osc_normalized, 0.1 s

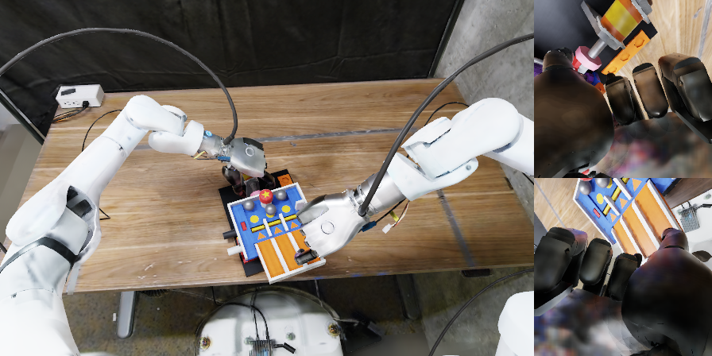R 282 -82 251, 26 6 -96, 24 -97 0, 42, tips -21 -139 240, -20 -192 241, 3 -143 142, 23 -147 143, 40 -148 124. L 514 24 104, 3 -5 -100, 24 -97 5, 54, tips -49 136 234, -49 201 234, -19 151 138, 1 153 133, 18 163 120. Camera 34 36 875, 55 -5 -83, -10 -100 0

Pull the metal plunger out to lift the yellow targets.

[0.000, 0.000, 0.000, 0.000, 0.000, 0.000, 0.04, 0.000, 0.000, 0.000, 0.000, 0.000, 0.000, 0.000, 0.000, 0.000, 0.000, 0.000, 0.000, 0.000, 0.000, 0.000, -0.004, -0.014, -0.023, -0.006, 0.004, 0.002, -0.14, 0.000, 0.000, 0.000, 0.000, 0.000, 0.000, 0.000, 0.000, 0.000, 0.000, 0.000, 0.000, 0.000, 0.000, 0.000]
